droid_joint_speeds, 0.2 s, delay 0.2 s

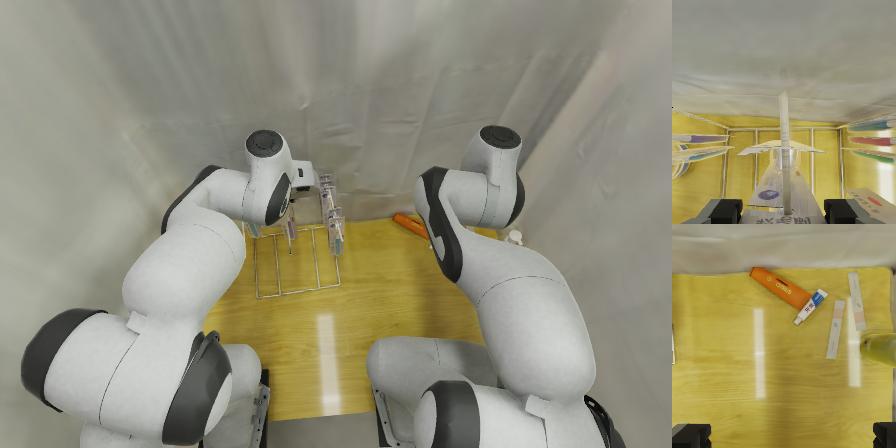R joints -7 -36 -11 -152 -8 116 31, 329 -348 347, -2 0 -100, 3 -100 0, 78. L joints 9 -19 -30 -146 -7 138 24, 431 74 305, 17 2 -99, 10 -99 0, 41. Camera -91 -42 1126, 48 -2 -88, -5 -100 -1

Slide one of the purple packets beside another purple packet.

[0.00, 0.00, 0.00, 0.00, 0.00, 0.00, 0.00, 0.00, 0.00, -0.02, 0.00, -0.02, 0.01, 0.01, 0.02, 0.06]
